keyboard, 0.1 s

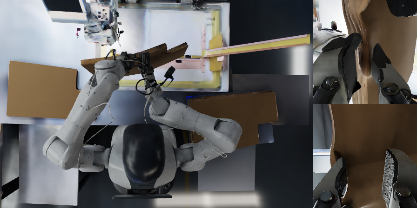R -14 1056 207, -26 21 94, -13 96 -25, 35. L -75 1010 199, 28 87 41, 11 40 -91, 9. Camera 1421, 4 100 0, 100 -4 0

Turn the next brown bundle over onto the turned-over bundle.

L> x9
